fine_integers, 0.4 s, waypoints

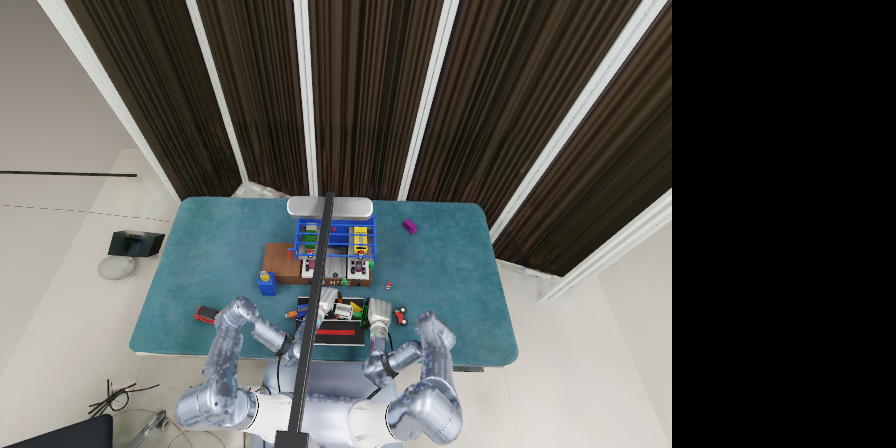R 360 -120 20, 11 64 -76, 99 -16 0, 79, tips -27 81 124, -38 147 135, -34 77 77, -48 82 64, -65 80 58. L 375 -21 37, -7 -50 -86, 99 -16 1, 41, tips -5 95 120, 12 127 148, 13 82 72, 32 78 72, 49 80 66. Camera -93 -35 1273, 56 3 -82, 5 -100 0
35953,-11977,2041,-19797,-16791,-7245,7874,-2735,8087,12392,-3841,14660,13481,-3426,7745,7703,-4757,8162,6447,-6522,8032,5809,37540,-2070,3695,20913,17683,-5580,4085,-467,9544,12049,1178,12672,14773,1311,8171,7151,3238,7847,7222,4927,8012,6559

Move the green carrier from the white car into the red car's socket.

35545,-14882,2040,-19899,-16766,-7230,6651,-2735,8084,12394,-3842,14654,13481,-3426,7745,7703,-4757,8162,6447,-6522,8032,5808,37587,-1976,3691,20895,17740,-5554,2616,-460,9489,12116,1180,12640,14767,1311,8171,7150,3238,7847,7221,4927,8012,6559
